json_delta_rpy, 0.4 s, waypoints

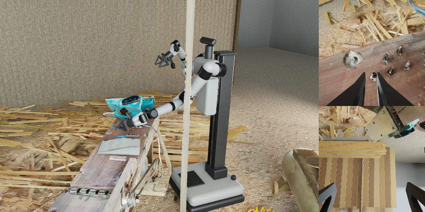R 282 -252 372, 80 0 -60, -1 100 -2, 89. L 663 61 38, 63 -63 -46, -72 -70 -3, 15. Camera 982 1775 818, -31 -89 -34, -94 33 0

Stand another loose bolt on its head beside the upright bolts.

{"left": {"position": {"x": -2.7, "y": -5.6, "z": -0.6}, "rotation": {"roll": 0.3, "pitch": 0.6, "yaw": -0.9}, "grip": 0.18}}
